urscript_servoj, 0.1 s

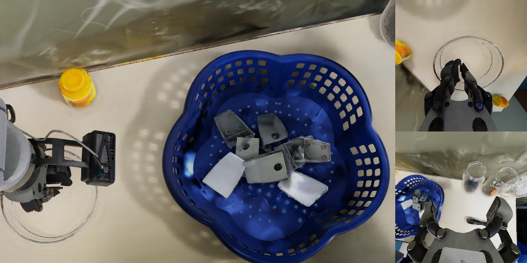R joints -78 -51 112 -126 -39 -5 78, 457 -350 226, 79 20 -58, 26 -97 2, 121. L joints -1 -36 10 -102 25 -45 -58, 389 221 51, 0 -14 -99, -100 9 -1, 1. Camera 185 35 918, 29 -4 -96, -13 -99 0
servoj([-1.3623, -0.8929, 1.9491, -2.1914, -0.6773, -0.0823, 1.3638]) # right
rq_move(0) # right
servoj([-0.0261, -0.6221, 0.1789, -1.7743, 0.4400, -0.7840, -1.0036]) # left
rq_move(253) # left

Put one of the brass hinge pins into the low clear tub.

servoj([0.0245, -0.6441, 0.1876, -1.7413, 0.5030, -0.7747, -0.9567]) # left
rq_move(255) # left
